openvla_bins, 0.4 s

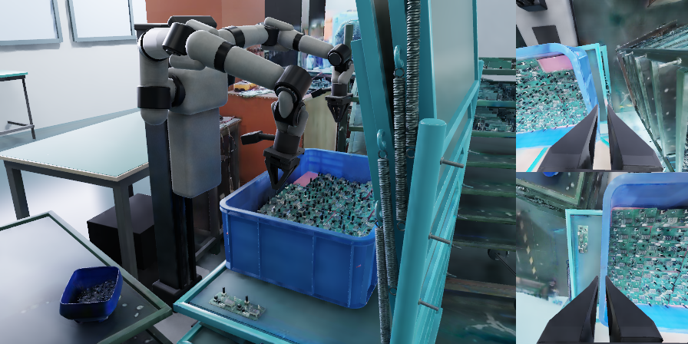R 45 29 1007, -19 90 39, 45 -27 85, 11. L 299 -197 1569, 3 93 36, 62 -30 72, 14. Camera 666, 0 -94 -34

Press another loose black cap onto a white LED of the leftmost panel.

155 202 206 131 105 120 27 128 128 128 128 128 128 38
